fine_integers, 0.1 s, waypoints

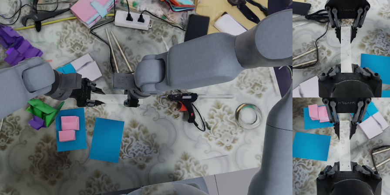R 374 49 96, 5 30 -95, 98 -18 0, 29. L 388 123 93, -9 -49 -87, -98 18 0, 30. Camera 152 13 1149, 20 -3 -98, -16 -99 0
37446,4920,9603,-22408,-18762,-3474,2918,38785,12293,9288,17319,-20771,4626,2955

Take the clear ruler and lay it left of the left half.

37445,4919,9589,-22424,-18741,-3492,1610,38844,12266,9298,17355,-20682,4619,1612
